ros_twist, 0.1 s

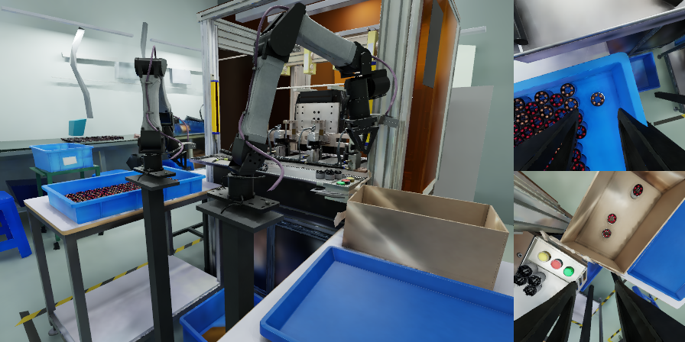R 347 -384 274, 13 -14 -98, -78 -63 -1, 48. L 233 421 133, 40 -9 -91, -22 -98 1, 48. Camera -444 -705 376, 71 67 -21, 69 -73 0

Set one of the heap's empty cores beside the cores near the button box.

right_twist: {linear: {x: -0.036, y: 0.138, z: 0.005}, angular: {x: 0.01, y: -0.02, z: 0.28}}
right_gripper: {position: 0.049}
left_twist: {linear: {x: 0.003, y: 0.003, z: 0.001}, angular: {x: 0.00, y: 0.00, z: 0.00}}
left_gripper: {position: 0.049}
